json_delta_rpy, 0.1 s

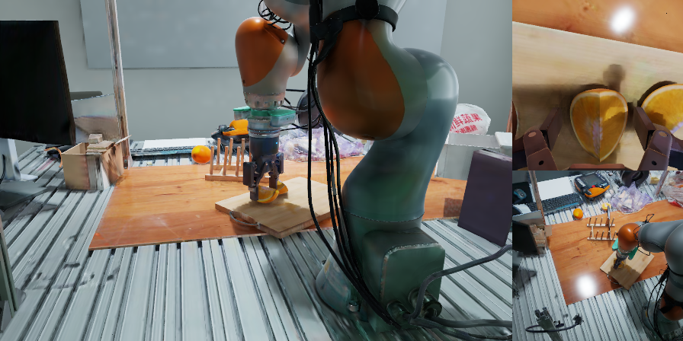R 400 119 34, 1 0 -100, 67 -74 1, 79. Camera -584 314 407, 94 -17 -29, -18 -98 0

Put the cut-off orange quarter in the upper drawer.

{"arm": {"position": {"x": -0.1, "y": -0.2, "z": -0.4}, "rotation": {"roll": 0.1, "pitch": 0.2, "yaw": 0.1}, "grip": 0.45}}
